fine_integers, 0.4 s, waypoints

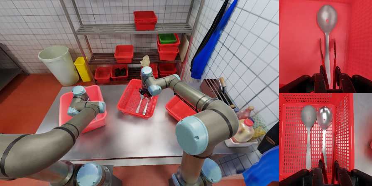R 549 -24 210, 13 -5 -99, -33 -94 1, 24. L 470 461 131, 13 6 -99, 46 -89 1, 25. Camera -94 53 986, 66 -1 -75, -3 -100 -1
54945,-2377,20980,30600,-5173,2079,2374,46967,46098,13135,-30175,-7294,-2216,2457

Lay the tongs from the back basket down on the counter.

51464,-3634,27392,30617,-5177,2152,2388,46788,46151,12611,-30166,-7286,-2053,31
